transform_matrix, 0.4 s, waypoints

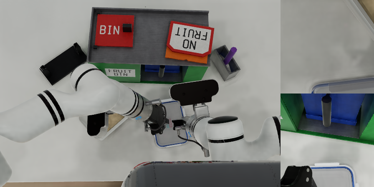R 286 -80 21, 34 4 -94, 15 -99 1, 5. L 281 -24 24, 0 -47 -88, 100 0 0, 0. Camera 101 44 791, 32 -1 -95, -2 -100 0
right matrix: 0.929 0.149 0.339 0.286 0.142 -0.989 0.043 -0.080 0.341 0.008 -0.940 0.021; gripper: 0.005
left matrix: -0.002 1.000 -0.001 0.281 0.884 0.002 -0.467 -0.024 -0.467 -0.002 -0.884 0.024; gripper: 0.000

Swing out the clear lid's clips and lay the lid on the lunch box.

right matrix: 0.942 0.144 0.304 0.286 0.054 -0.957 0.286 -0.085 0.332 -0.253 -0.909 0.021; gripper: 0.000
left matrix: -0.009 1.000 -0.002 0.280 0.883 0.007 -0.469 -0.025 -0.469 -0.006 -0.883 0.015
